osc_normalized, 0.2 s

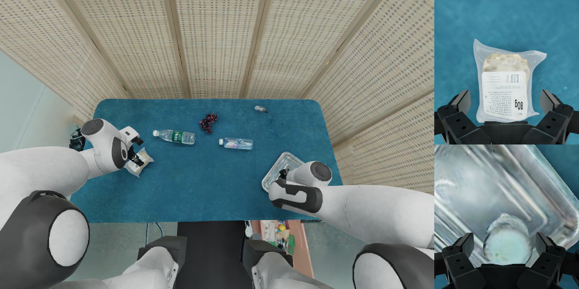R 356 -320 33, 0 0 -100, -99 -17 0, 75. L 454 417 78, 0 0 -100, -60 -80 0, 85. Camera 216 20 891, 38 0 -93, 4 -100 2

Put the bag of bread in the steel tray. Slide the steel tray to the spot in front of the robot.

[0.035, -0.028, 0.151, 0.005, 0.006, -0.028, -0.76, 0.000, 0.000, 0.000, 0.000, 0.000, 0.000, -1.00]
